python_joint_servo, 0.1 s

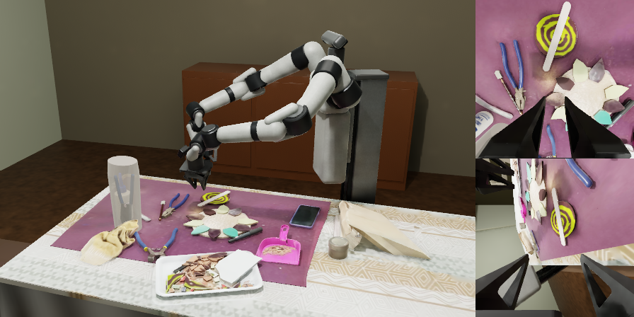R joints -57 21 -57 -49 50 68 -71, 443 -86 100, -31 75 -59, 23 -54 -81, 89. L joints -51 39 -53 -81 -10 -2 -78, 497 139 110, -12 -25 -96, -89 45 0, 32. Camera 537 1797 820, -10 -93 -34, -99 11 0
right.servo_j([-0.992, 0.374, -1.003, -0.862, 0.869, 1.193, -1.235])
right.gripper.move(0.089)
left.servo_j([-0.891, 0.685, -0.920, -1.416, -0.178, -0.040, -1.357])
left.gripper.move(0.032)

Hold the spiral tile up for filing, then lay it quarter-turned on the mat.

right.gripper.move(0.090)
left.servo_j([-0.896, 0.684, -0.915, -1.416, -0.176, -0.040, -1.364])
left.gripper.move(0.033)
